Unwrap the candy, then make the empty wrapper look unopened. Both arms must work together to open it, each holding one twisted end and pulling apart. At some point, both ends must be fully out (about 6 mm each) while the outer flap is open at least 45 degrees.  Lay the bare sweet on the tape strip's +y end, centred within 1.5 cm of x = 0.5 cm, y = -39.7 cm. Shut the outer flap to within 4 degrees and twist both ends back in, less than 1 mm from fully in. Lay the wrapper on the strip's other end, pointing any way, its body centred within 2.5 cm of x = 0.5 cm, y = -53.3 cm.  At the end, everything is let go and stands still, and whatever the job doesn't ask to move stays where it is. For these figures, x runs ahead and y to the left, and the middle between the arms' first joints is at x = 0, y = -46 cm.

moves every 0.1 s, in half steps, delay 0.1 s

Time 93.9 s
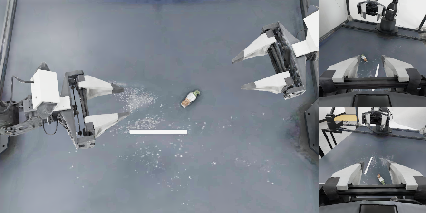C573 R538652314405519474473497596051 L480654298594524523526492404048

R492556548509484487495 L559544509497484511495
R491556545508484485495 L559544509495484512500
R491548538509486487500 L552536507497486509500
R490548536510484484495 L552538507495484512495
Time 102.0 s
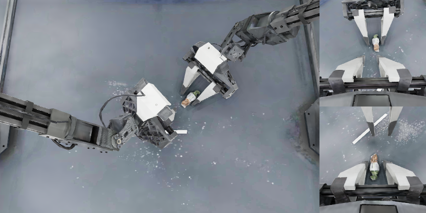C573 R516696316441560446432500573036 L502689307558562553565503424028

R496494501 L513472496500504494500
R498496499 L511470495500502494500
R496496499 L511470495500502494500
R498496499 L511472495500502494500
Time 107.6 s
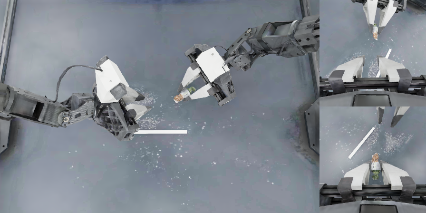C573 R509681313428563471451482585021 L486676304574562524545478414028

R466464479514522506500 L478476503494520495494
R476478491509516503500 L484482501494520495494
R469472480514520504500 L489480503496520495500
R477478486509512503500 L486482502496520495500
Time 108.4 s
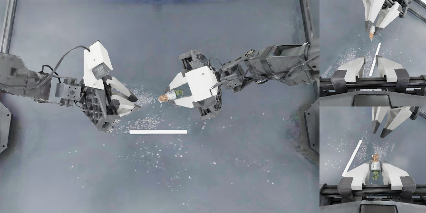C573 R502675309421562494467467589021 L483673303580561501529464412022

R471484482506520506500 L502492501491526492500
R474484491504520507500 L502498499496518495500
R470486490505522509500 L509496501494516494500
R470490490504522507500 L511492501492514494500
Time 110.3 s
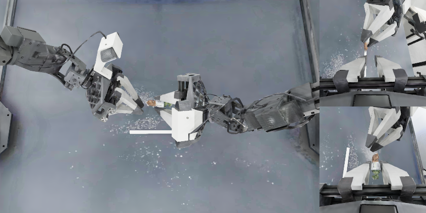C573 R496676306421552532499446584021 L485676301579552467501445416018

R490498495 L507488508
R490498495 L504490507
R490498495 L504490507
R490496495 L504490505
R490498495 L504490505
R493498496 L504490505
R493498496 L504490505
R493498496 L504490505
R491496497 L504490505
R493498496 L504492505
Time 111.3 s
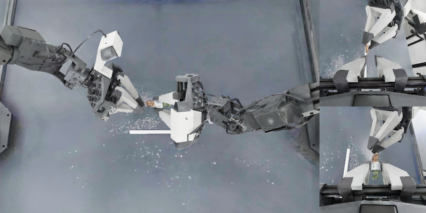C573 R495675306420551532498446584021 L485675302580551468502445416018

R493498496 L503492503
R493498498 L501494502
R493498496 L501494502
R493498496 L501494502
R493498496 L502494499
R494498495 L502494499
R494498495 L500494500
R495498497 L500496500
R496498499
R496498499
R496498499
hold
R496498499
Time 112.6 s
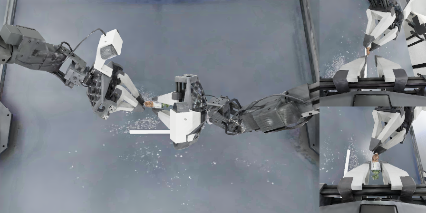C573 R495675305420551531498446584021 L486675302580551468501446416018

hold
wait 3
L507500502
L511504503
L514504504
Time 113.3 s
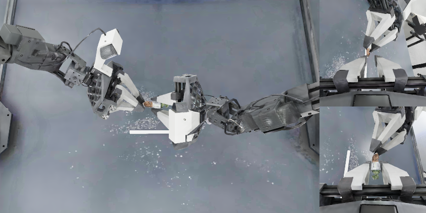C573 R494675305420551531498446584021 L486674302580550469501446416018

L516510504
L516514504
L516512504501500504500
L509512501
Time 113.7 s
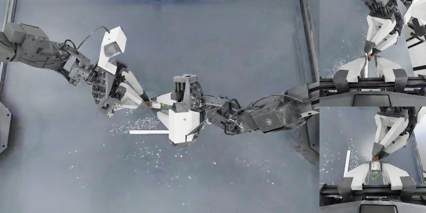C573 R494675305420551531498446584021 L489674303581550469501446416018

L505512496
L503512495
L503512495
L503510497
L503510495
L501510496
L501510496
L501510496
L503510495
L502510493
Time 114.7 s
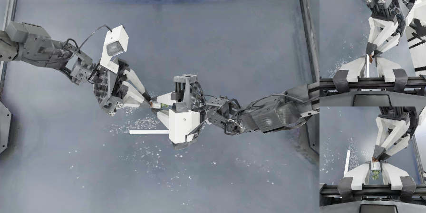C573 R494675305420551531498446584021 L489674304581551470501447415018

L501508496
L503506495
L503508495
L503508495
L501508496
L503506495
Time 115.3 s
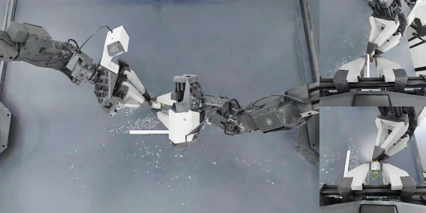C573 R494675305420551531498446584021 L489675304580551470502447415018

L503504495
L503506495
L503506495
L500506494
L503506495
L501506496
L500506494
L503506495
L503504495
L501506496
L500506494
L503504495
L501504498
L501506496
L503504495
L502506493
L501510491
L502510493
L502508493
L500510494
L500508494
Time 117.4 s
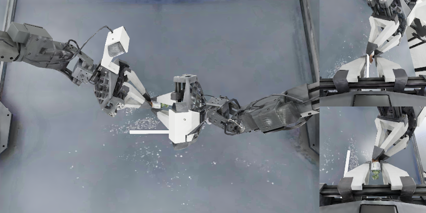C573 R494675305420551531498446584021 L490675304581551470502447415018

L500508494
L501506496
L501508496
L500508494
L500508494
L500508494
L501508496
L500508494
L500508494
L500510492
L499512490
L500510492
L500510492
L498510492
L498510494
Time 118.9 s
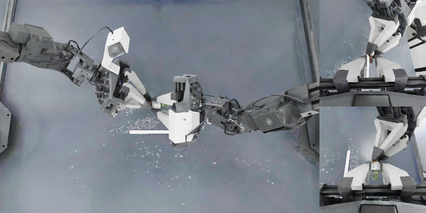C573 R494675305420551531498446584021 L490675304581551470502447415018

L498510494
L498510492
L498510494
L498510492
L498510492
L498510494
L498510494
L498510494
L498510492
L498510492
L498506494
L498508494
L499508496
L499508496
L499506496
L499506496
L498506494
L499504496
L499504496
L499506496
L499504496
L499504496
L499506496
L497506497
L496506495
L499506496
L499504496500500500482
L499504496500500500482
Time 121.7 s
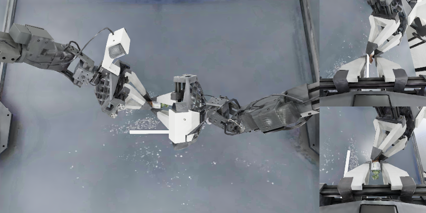C573 R494675305420551531498446584021 L490675304581551470502447415013

L496506495499500502492
L497508497499500502495
L497506497499500502495
L496506495499500502495
L496506495
L497506497
L496506495
L497508497
L496506495
L497506497
L497508497
L496506495
L497508497
L497508497
L497506497
L496506495
L496506495
L497506497499500502514
L497508497499500502505
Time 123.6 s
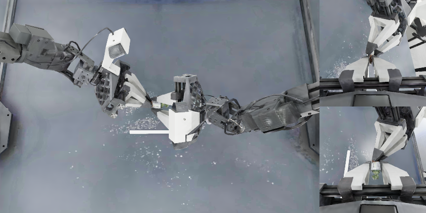C573 R494675305420551531498446584021 L490675304581551470502447415007

L497506497
L497508497
L496506495
L496506495
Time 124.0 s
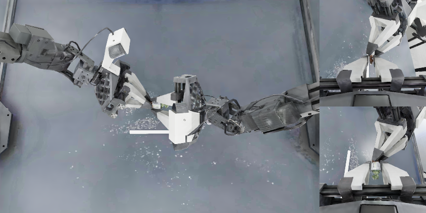C573 R494675305420551531498446584021 L490676303581551470502447415010

L497506497
L497506497
L496508495
L497508497
L497506497
L496506495
L496506495
L497506497
L497506497
L497508497
L496506495
L496506495
L496508495
L496508495
L496506495
L497506497
L496506495
L494506495
L494506495
L495506497
L494506495
L494508495
L494508495
L494506495
L494508495
L495506497
L495504497
L494508495
L494508495
L494508495
L496504495
L494506494
L496504495
L495504497
L495506497
L495506497
L497506497
L495504497
L495504497
L495506497
L495504497
L495504497
L496506495
L494506495
L493506498
L494506495
L494504495
L494504495
L495504497
L495504497
L497502497
L495504497
L495504497
L497504497
L495504497
L495504497
L497502497
L496504495
L495504497
L495504497
L497502497
L495504497
L495504497
L497502497
L497502497500502500490
L498502499500500500490
L495504497500500500495
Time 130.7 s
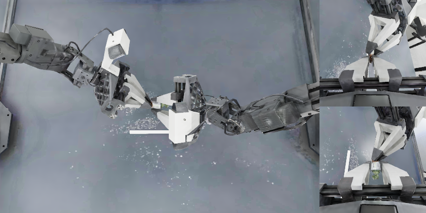C573 R494675305420551531498446584021 L490676303581551469502446416005

L497502497500500500495
L495504497499500502495
L495504497
L496504499
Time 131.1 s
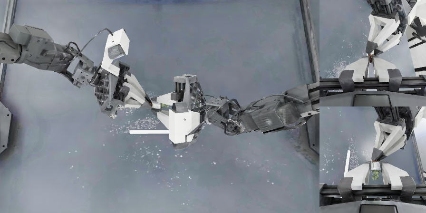C573 R494675305420551531498446584021 L490676303581551470502446416005

L497504497
L498502499
L497504497
L496504499
L497502497
L495504497
L497504497
L496504499
L498502499
L498502499
L497504497
L496504499
L498504499
L498504499
L497504497501502502514
L498502499500502500505
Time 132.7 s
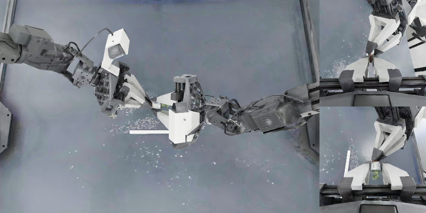C573 R494675305420551531498446584021 L490676303581551469502446416006

L498504499
hold
L498504501
hold
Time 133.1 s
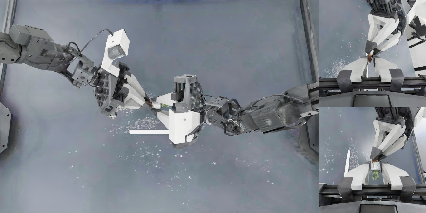C573 R494675305420551531498446584021 L489676303580551469501446416010

hold
L496502501
L494502502
L494502502
L496502501
L497500503
L497502503
L495502504
L497502503
L496502501
L496502501
L496502501
L497502503
L496502501
L497502503
L496502501
hold
L497502503
L499500502
L499498504
hold
L499498504
L499498504
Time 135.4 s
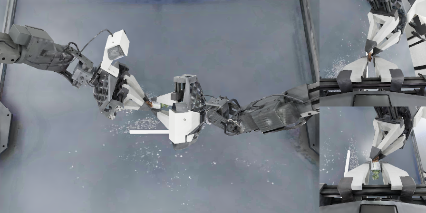C573 R494675305420551531498446584021 L489676302580551468501446416010

L499498504
L501498502
L501498502
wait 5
L500498500500498500490
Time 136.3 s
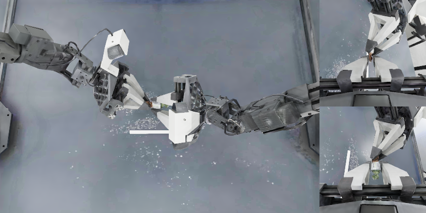C573 R494675305420551531498446584021 L489676303580551468501446416010

L500498500502500499490
hold
hold
L500498500502500499496
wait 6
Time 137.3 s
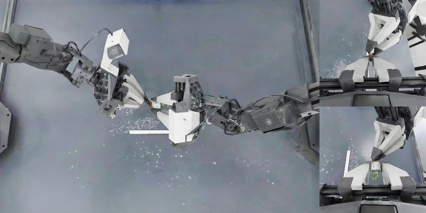C573 R494675305420551531498446584021 L489676303580551469501446416005

hold
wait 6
R501500498498500501518
R499500498498500501518
R502500499500500500513
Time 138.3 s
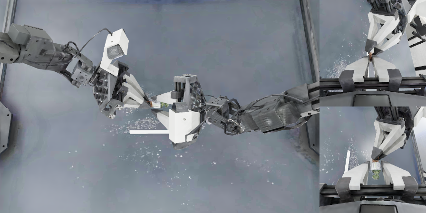C573 R494675305420551531499446584031 L489676303580551469501447415005

hold
hold
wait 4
R504502501506500500500 L499502498492500500496
R509504501512500498500 L500502500486500502496
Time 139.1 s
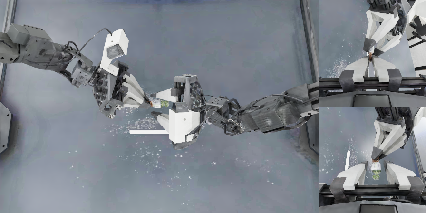C573 R494675305420550531499446584038 L489675303580551469501446416005

R512506498518500499500 L500502500477500501496
R516508497524500497500 L500506506473498502496
R520512498529500498500 L503504510470498499496
R523514499530500497500 L505502511468498499496
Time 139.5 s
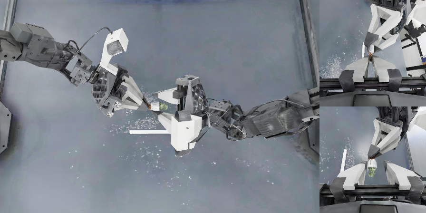C573 R496673305419545538499434575038 L488676301580546461502434425005

R523516499533500498500 L507498510466500498496
R523514499533502498500 L507500508466500498496
R518514499522500497500 L507500508477500499496
R516514499520500496500 L505500509479500498496
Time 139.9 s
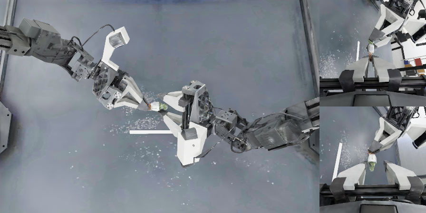C573 R498674305419537545500422563038 L488675301580538454502421438004

R518514503524500495500 L507500508477500499496
R519516500524500497500 L507498510477498499496
R518516499520500496500 L505500511479498500496
R512514498511500497500 L505500509487498500496
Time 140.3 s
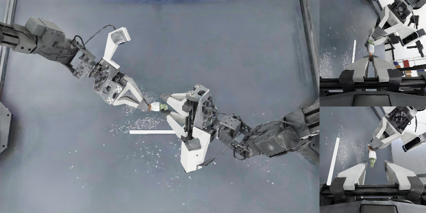C573 R500674305419530550500414551038 L488675301580531448502413451004

R508514500505500496500 L505500511495498497496
R508514500 L507500510
R506512500 L505500511
R506514498 L505500511
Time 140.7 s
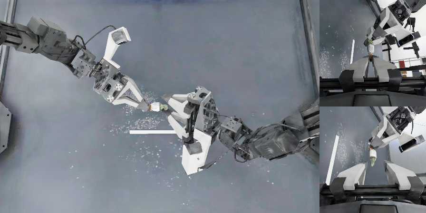C573 R501674305419529551500413550038 L488675301580529448502412453004

R506514500 L505500511
R506512500 L505500509
R506512500 L505500511
R506512500 L505500511
R506512500 L505500511
R506512500 L505502511
R506510500 L505500511
R504506499 L505500511
L505500511
